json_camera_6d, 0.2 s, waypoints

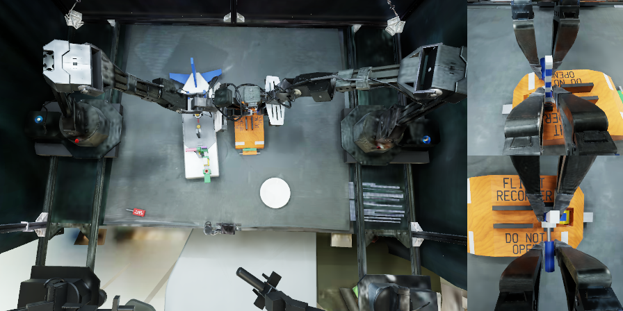R 85 -148 943, -43 17 89, -6 -99 16, 10. L 41 -146 936, 92 4 40, 3 98 -18, 8. Camera 963, 0 -18 -98
{"right": {"position": [0.085, -0.148, 0.943], "rotation": [-0.902, -0.012, -0.432, -0.061, -0.986, 0.156], "gripper": 0.010}, "left": {"position": [0.041, -0.146, 0.936], "rotation": [0.398, -0.174, -0.901, 0.029, 0.984, -0.177], "gripper": 0.008}}

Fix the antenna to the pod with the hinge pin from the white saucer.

{"right": {"position": [0.085, -0.148, 0.943], "rotation": [-0.902, -0.012, -0.433, -0.061, -0.986, 0.156], "gripper": 0.000}, "left": {"position": [0.042, -0.148, 0.936], "rotation": [0.397, -0.176, -0.901, 0.031, 0.984, -0.178], "gripper": 0.021}}
